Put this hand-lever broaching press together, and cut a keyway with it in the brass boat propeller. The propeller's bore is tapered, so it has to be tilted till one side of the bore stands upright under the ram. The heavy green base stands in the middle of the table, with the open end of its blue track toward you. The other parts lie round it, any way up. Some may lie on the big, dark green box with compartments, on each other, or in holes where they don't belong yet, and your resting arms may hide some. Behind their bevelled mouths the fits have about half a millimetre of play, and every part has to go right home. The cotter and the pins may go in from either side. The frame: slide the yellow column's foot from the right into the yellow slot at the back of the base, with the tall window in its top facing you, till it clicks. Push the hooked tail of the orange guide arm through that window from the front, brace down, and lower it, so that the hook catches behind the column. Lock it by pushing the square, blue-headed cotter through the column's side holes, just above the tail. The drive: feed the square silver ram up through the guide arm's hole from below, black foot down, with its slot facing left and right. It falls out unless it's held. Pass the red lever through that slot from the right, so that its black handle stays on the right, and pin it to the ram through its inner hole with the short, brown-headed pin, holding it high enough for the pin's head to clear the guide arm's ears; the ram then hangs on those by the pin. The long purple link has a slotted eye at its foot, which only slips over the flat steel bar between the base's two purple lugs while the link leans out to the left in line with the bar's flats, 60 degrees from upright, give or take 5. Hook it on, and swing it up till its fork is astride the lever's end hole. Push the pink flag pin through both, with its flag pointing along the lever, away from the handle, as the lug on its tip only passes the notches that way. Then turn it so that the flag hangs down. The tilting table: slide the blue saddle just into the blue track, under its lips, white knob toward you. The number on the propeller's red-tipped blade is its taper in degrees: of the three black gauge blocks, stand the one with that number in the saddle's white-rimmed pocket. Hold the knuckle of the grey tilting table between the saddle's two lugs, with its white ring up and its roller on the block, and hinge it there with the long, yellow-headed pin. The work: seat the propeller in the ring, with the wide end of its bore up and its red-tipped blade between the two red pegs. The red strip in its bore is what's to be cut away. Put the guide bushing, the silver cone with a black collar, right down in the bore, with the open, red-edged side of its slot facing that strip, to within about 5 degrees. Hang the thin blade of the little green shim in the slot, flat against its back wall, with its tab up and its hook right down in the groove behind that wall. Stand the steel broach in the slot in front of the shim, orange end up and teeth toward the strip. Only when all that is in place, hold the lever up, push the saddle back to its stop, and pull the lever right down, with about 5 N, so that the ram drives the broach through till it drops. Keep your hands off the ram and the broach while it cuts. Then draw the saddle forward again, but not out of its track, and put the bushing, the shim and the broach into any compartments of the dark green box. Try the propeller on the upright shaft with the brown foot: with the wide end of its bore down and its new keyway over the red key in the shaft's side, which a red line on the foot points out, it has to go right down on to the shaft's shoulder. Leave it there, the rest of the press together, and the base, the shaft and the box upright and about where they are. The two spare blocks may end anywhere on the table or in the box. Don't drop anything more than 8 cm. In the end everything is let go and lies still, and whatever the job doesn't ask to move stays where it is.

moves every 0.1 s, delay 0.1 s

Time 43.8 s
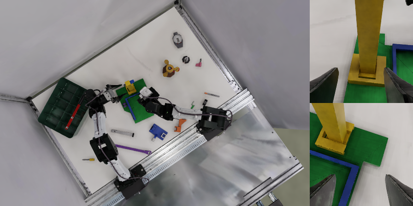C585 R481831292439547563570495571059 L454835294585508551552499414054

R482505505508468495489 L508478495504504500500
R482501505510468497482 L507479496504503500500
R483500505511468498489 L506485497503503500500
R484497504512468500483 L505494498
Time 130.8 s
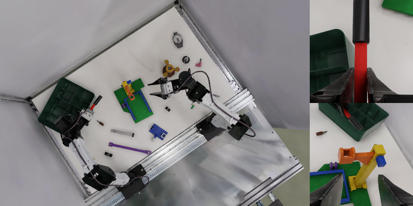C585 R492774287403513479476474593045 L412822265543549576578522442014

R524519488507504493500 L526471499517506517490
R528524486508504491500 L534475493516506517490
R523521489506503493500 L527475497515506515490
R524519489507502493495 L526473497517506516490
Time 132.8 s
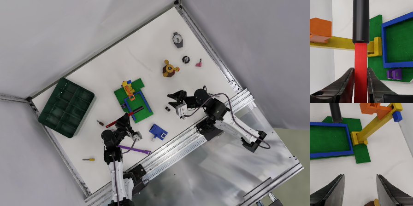C585 R514784275406534495479453586040 L464813257556536575527577442014

L519457529521504510490
L522458526521505510490
L530456527521506510490
L522459524519504508490
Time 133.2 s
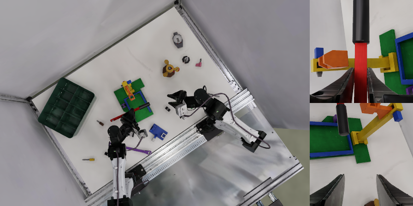C585 R514784275406534495479453586040 L472808263559535573516583447014

L522457522520504507490
L523457520521503507490
L528457520521504507490
L526458518520504505490
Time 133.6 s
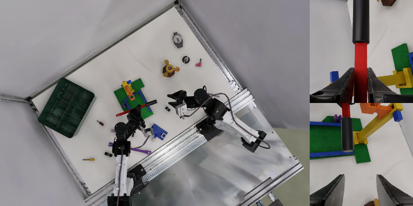C585 R514784275406534495479453586040 L481804268563533571507588452014

L521461516519502504490
L516465514517501503490
L516468512516501502490
L514468511515501501490
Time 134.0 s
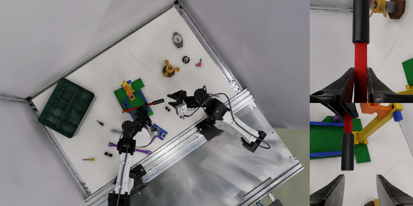C585 R514784275406534495479453586040 L489801270566532569501590457014

L510468511515500501490
L508467511515500500490
L508467510515500500490
L508467510515500500490
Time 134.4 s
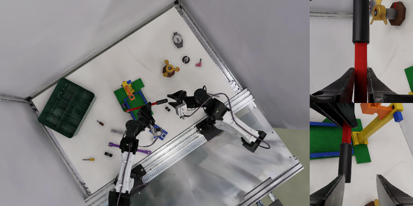C585 R514784274406534495478453586040 L493801270567532567498591459014

L508468510514500500490
L507467510514499500490
L504468510514499499490
L501468509513498499490
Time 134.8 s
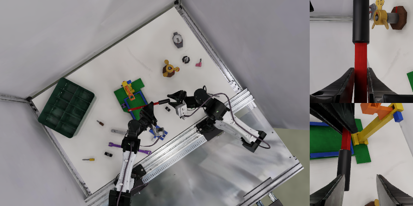C585 R514784274406534495478453586040 L496801271568532566497591460014

L499469509513498498490
L498469509513498498490
L499469508513498498490
L499470508513498498490
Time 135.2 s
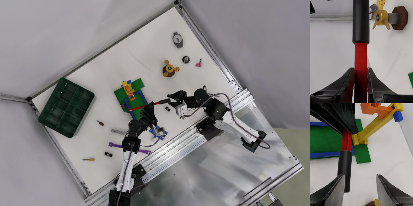C585 R514784274406534495478453586040 L496800271568531567496592461014

L499471507512499499490
L499475506510499499490
L500479504508500499490
L500485502506500499490
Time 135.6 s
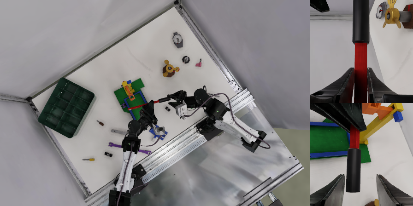C585 R514784274406534495478453586040 L496796273567526569497594467014

L500492500503500499490
L500496499
L500499498
L500500498
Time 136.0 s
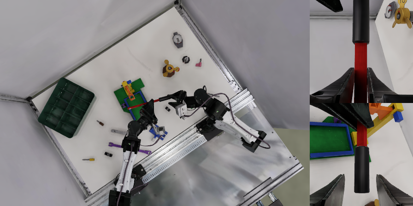C585 R514784274406534495478453586040 L496793274567523571498596471014

L500500498
L500501498
L500503499
L500504499
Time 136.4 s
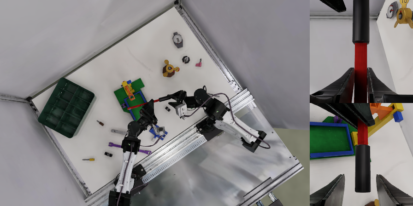C585 R514784274406534495478453586040 L496792274567522571498596472014

L500504499
L500504499
L500504499
L500504499
L500504499
L500504499
L500504499
R497499502499500501500 L500504499
R495499504 L500504499
R487501504 L500503499
R483503503 L500503499
R482502502 L500503500
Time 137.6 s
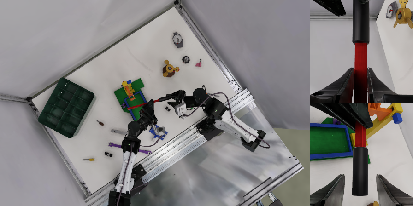C585 R512784275406533493477453585040 L496793274567523571498596471014

R485501502
R488501504500504500500
R490499504500504501500
R493501505500504500500
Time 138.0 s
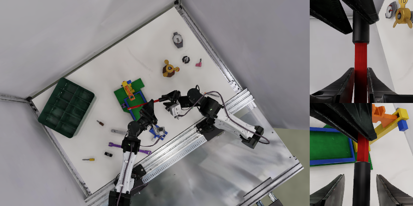C585 R507786274406534491475454585040 L496793274567523571498596471014

R494501505500505500500
R494501504500504500500
R492503502500503500500
R493503504499504500500
